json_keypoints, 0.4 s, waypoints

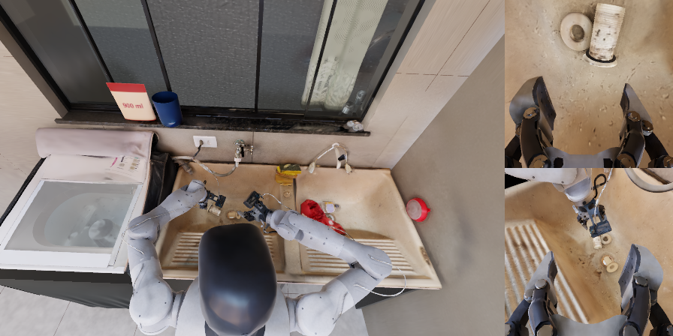R 418 -6 392, 51 79 -34, 84 -54 0, 77. L 585 214 123, 28 -12 -95, -91 28 -31, 79. Camera -86 -35 1292, 63 -1 -78, 3 -100 3
{"right": {"points": [357.2, -100.6, 433.4, 377.8, 20.3, 392.3, 458.9, -32.1, 392.0]}, "left": {"points": [551.2, 228.8, 236.7, 540.1, 227.8, 107.3, 630.4, 200.4, 137.8]}}

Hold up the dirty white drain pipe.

{"right": {"points": [357.3, -100.6, 433.5, 378.1, 20.1, 392.4, 458.5, -31.9, 392.0]}, "left": {"points": [558.3, 221.4, 201.3, 542.7, 238.3, 74.5, 625.1, 197.7, 93.7]}}
